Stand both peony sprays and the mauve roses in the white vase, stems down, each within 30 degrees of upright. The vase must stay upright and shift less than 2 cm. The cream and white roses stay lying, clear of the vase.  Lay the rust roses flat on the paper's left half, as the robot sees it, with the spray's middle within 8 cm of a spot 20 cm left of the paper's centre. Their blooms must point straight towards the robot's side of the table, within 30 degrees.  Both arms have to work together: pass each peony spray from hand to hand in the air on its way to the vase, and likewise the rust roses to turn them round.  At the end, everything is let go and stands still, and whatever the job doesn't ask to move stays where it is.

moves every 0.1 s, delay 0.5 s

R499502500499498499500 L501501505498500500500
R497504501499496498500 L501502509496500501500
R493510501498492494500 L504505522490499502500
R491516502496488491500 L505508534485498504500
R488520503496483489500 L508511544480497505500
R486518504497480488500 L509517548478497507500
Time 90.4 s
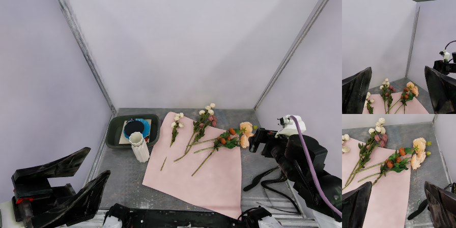C550 R586626324511537592599501487083 L459572281551449569575486435083

R487513504499483490500 L506517538482496507500
R486512505499482489494 L505519534482496508500
R486511505500481489494 L505519530483496509500
R487509505500483491495 L504513522487497507500
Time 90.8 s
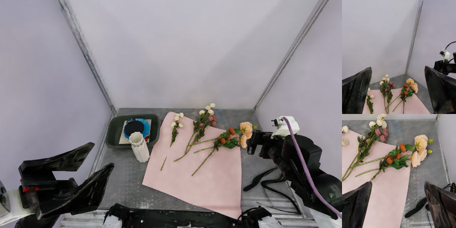C550 R584632324506542591600495496083 L460573288552458574575481437083

R486512505500482490500 L506518526486496509500
R485513505499480489500 L508525528484496512500
R488511505500483490500 L503517521488495510500
R486513505499482489500 L502521524487494512500
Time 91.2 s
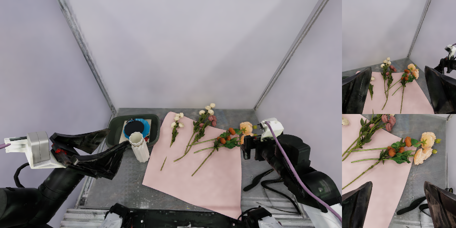C550 R581638325496548588598484514078 L464579301553479582578473443083

R484515506499480489500 L504525523486495514500
R486513506499483491500 L502517514490497511500
R484516507498481490494 L505521515489498513500
R483517506498479489494 L506527516487498515500
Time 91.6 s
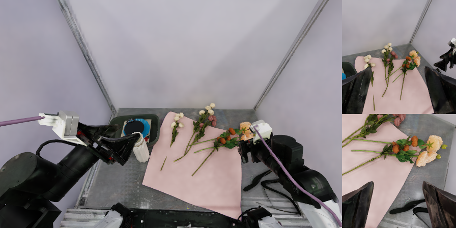C550 R577644325486552584592476530077 L469585310554498584580472448083

R485513505499483491500 L504517510491498512500
R483516504498480490500 L504519509491499513500
R482517504498479489500 L504524509490498516500
R480522503497475487500 L505527509489499518500
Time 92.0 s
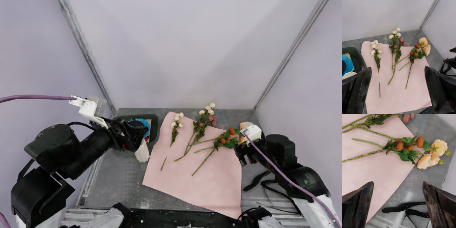C550 R575649326479558579584469544076 L472594319550519585586474455083

R479526503496474486500 L508532511487500521500
R479527502495473485494 L505533509487500521500
R479527501495473485494 L502529506489500520500
R479528500494473485494 L498519500493500516500
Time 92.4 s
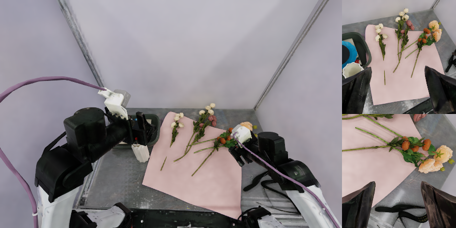C550 R571655328473564572572464559072 L476602324545537581589480459083

R480529499494473485500 L495511497496500512500
R482529498493473485500 L494502496500500507500
R482529498493473485500 L493497496502500504500
R482528498493473485500 L494495497503500502500
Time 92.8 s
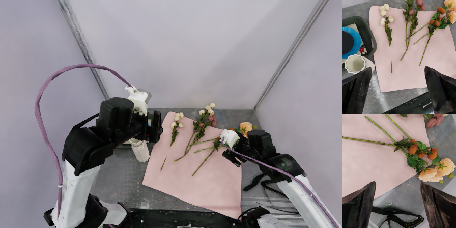C550 R566663329467572561551459576067 L481613329537557573591492460083

R481526498494473485500 L496494497503500501500
R481523499494473486494 L496493497503501501500
R482520500495473486494 L497493497503501501500
R483519501495473486494 L497493497
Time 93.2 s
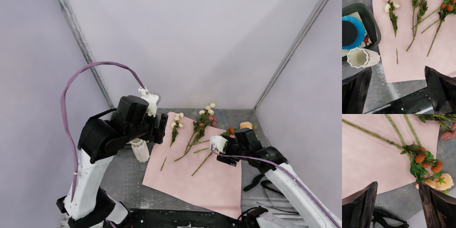C550 R561672330467582547525460588065 L481617329531565570592498461083

R484520501495473485500 L498494498
R485521500494474485500 L498496499
R486522500494474484500 L498497499
R488522500494475484495 L499497499
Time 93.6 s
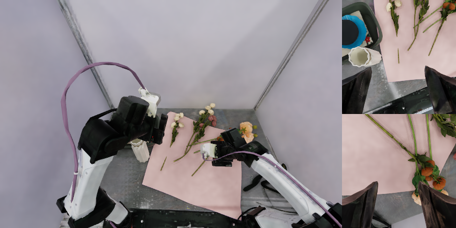C550 R555682330470590531497467594060 L480617329530565570592499461083

R488522500494474483495 L499497499
R490520500495476484495 L499497499
R492517499495478486500 L499497499
R495513498496481488500
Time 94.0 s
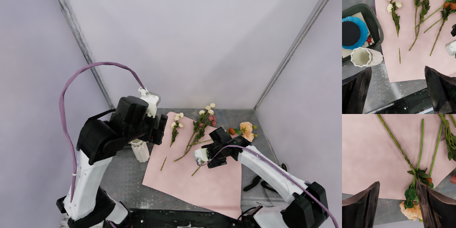C550 R550690331476596517469476592058 L480617329530564570592501460083

R498506498497487491500
R499504498497489492500
R499504497497490493500
R498505497496490492500
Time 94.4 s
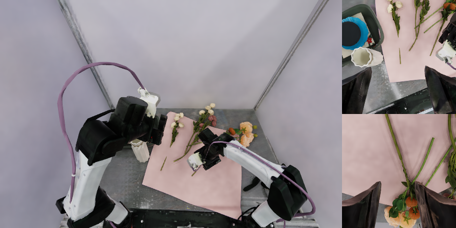C550 R545698332487599507446487583052 L480616328531564571592500460083

R498506495496490492500
R499504495496492493500
R501504495497492493500
R501503496497493493500
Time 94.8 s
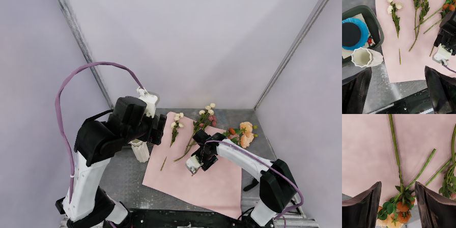C550 R544701333492600505437491577052 L480616328531563571592500460083

R501502496497494494500
R502500495497495495500
R503498494497497496500
R504497494497498497500
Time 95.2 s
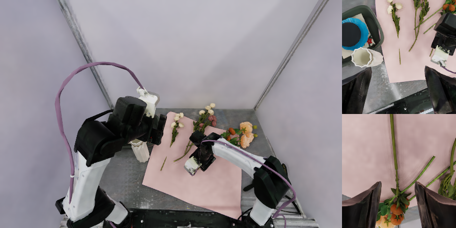C550 R542703333496600502431496573052 L480616328531563571592500460083

R503497494497498497500
R503498494498498497500
R503498495498498498500
R502500496
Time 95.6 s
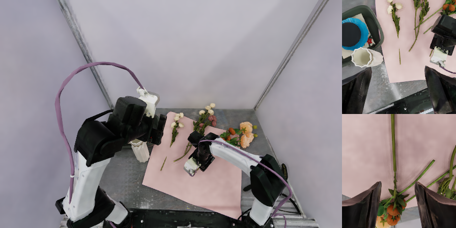C550 R542705334499600501429498570052 L480616328531563571592500460083

R502500498
hold
hold
hold
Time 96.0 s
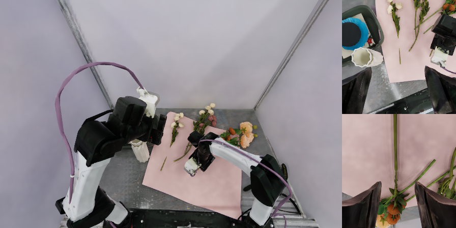C550 R542704333500600500428500569052 L480616328531563571592500460083

hold
R499503501
R500506501
R500515502500501500483
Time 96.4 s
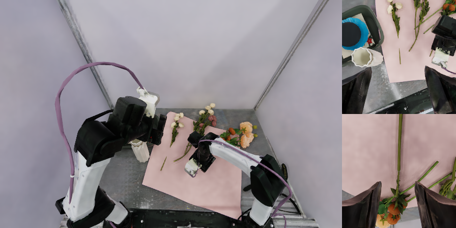C550 R543704332501600499427502568052 L480616328531563571592500460083

R500523502500501500483
R501532501500501500477
R502536501500501500488
R501534502501501500492
R500531504
R499527504
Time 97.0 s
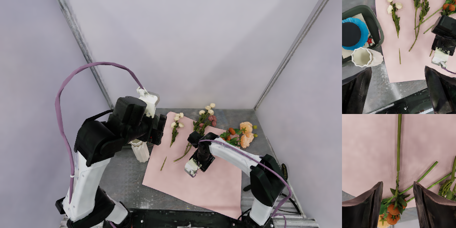C550 R542705332501600499427501568036 L480616328531563571592500460083

R500523503
R500518502
R501514501
R502510500
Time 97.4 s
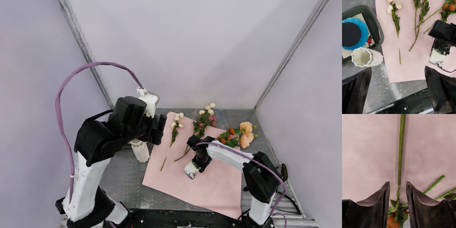C550 R543715332502600498427503568025 L480616328531563571592500460083

R503508499
R503507498500501500475
R504507498500501500475
R504507497499501499485
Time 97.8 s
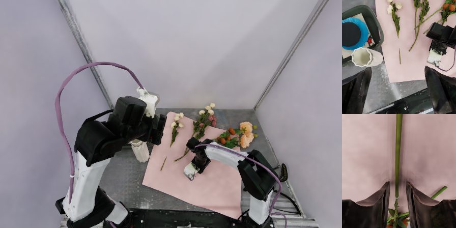C550 R542720333502600499427502569025 L480616328531563571592500460083

R505507496499501499495
R505506496499501499495
R505506496499501499495
R505503495
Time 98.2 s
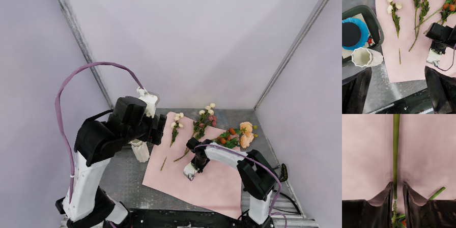C550 R541720334501600500427500569005 L480616328531563571592500460083

R505501495
R505493495
R505486496
R504473496
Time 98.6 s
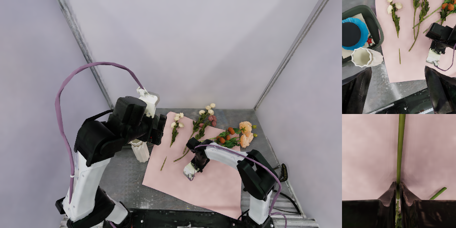C550 R541720334500600500427500569005 L480616328531563571592500460083

R504460496498502499495
R501450500499506501495
R497445503500509503496
R496453502498516504496
R496463500496521505496
R496473499494526505496
R497482499492530505496
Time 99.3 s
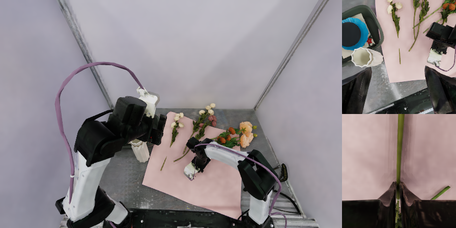C550 R542715333503600497428504569005 L480616328531563571592500460083

R497488500490532505495
R497491500490533505496
R495490500490533506496
R493488501491532507496
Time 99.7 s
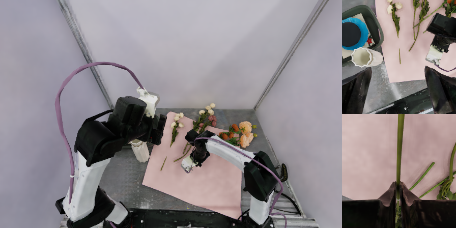C550 R539704335499600498437500578005 L480616328531563571592500460083

R492487501491532507496
R492487501491533507496
R492487501490533507496
R492488502490533507495
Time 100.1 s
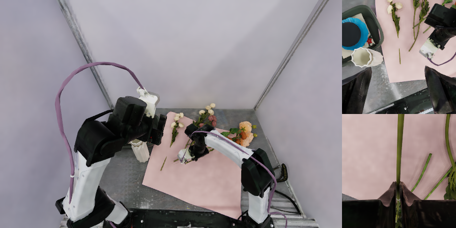C550 R538702337494600493460504592005 L480616328531563571592500460083

R491488502490533507495
R490488502490533507496
R490487502491532507496
R489486503491532507496
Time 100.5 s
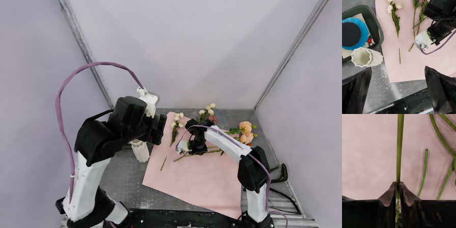C550 R535699339487599490486508599005 L480616328531563571592500460083

R489485504491532507496 L504503501499499499500
R488485505491533508496 L507506502498499498500
R488486505491533508496 L515514504496498497500
R488486506491533508496 L523522506493498495500
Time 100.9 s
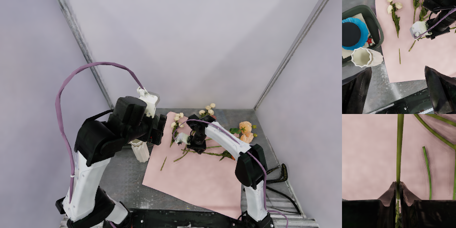C550 R533697341479597489513514598005 L480616328531563571592500460083

R487485507492532508495 L531527507492497493500
R487485509492531508496 L534527508492496490500
R488487508494525508496 L529519506495496490500
R488487510495524508496 L529520505495495490500
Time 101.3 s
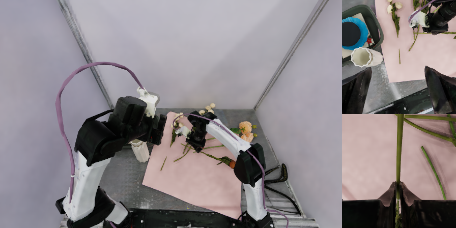C550 R531695342473596489539521590005 L480617328530565570592500461083

R487487511496525508495 L530521504495495489500
R488488510497521508496 L526517503496496491500
R488486511497523508496 L526520501495495490493
R488485511496525509495 L527521500496494490493
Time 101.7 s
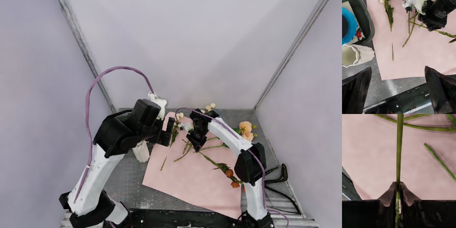C550 R530693343468594490560528575005 L488628330530572563593494463083

R490485510497521508495 L523521499496495492495
R490484510497523509496 L523523497495495491500
R489482510497524509495 L524522497495494490500
R490482508498521509496 L520519497496495491500
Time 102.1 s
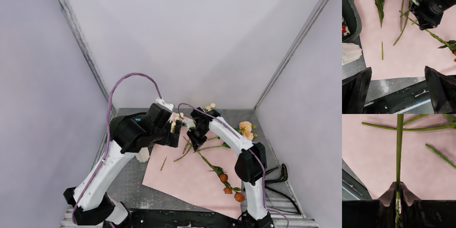C550 R528692345464593493572532561005 L495635330531574559594487467081

R490477510498523509496 L521522493495495492493
R489473511499524510496 L521524493495494491493
R491472510500521509496 L518521493496495492495
R491471510501522510496 L516522492496495492495
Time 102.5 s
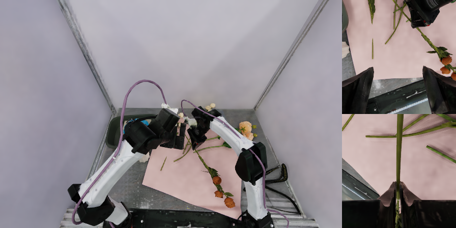C550 R526693346461592496582536544005 L501645330531578554594481473076

R491471510501521510496 L515517492497495492495
R491472510501521509496 L515518491497495492500
R492472511502516508496 L511510493498496493500
R494474510502514508496 L509507494499496494495
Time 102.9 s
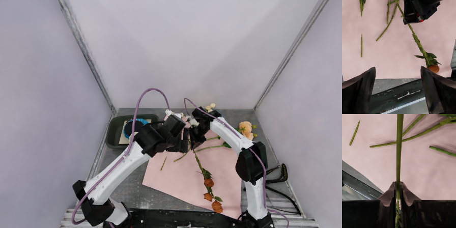C550 R524693348460592499588539526005 L506656327531581549595477478069

R495475509503513507496 L508505495499496494495
R495475509503512507496 L507508493499497495500
R496475509504511507496 L505508493498498496500
R497475510504510507496 L505506493499498496500
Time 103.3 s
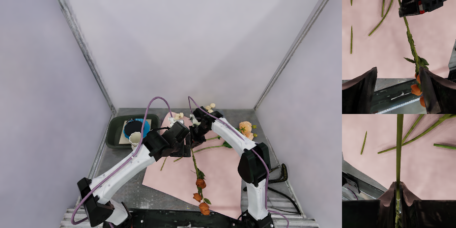C550 R523691349458590503590542510005 L510664325532583546595473483065

R498475509505509506496 L504503494500498496500
R498475509505508506496 L503504494500498496500
R498476509505508506496 L503504494499498496500
R498476509505508506496 L502503495499498496500
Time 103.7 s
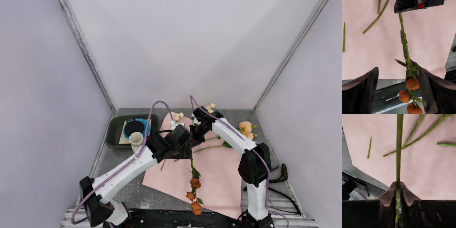C550 R522691349457590505590543501005 L512667324532584544595471487060

R499477508505507505496 L502500495500499497500
R500477508505506505496 L501498496501499497500
R500477508506505505496 L501497496
R500477508506504505496 L500497496
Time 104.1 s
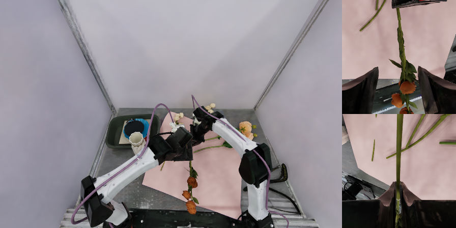C550 R521690350456590507590544496005 L513670323532584543595469489060

R500477508506503505496 L500497496
R500479507506503504496 L499498496
R500486505504502503496 L499497497
R499494503 L499497498
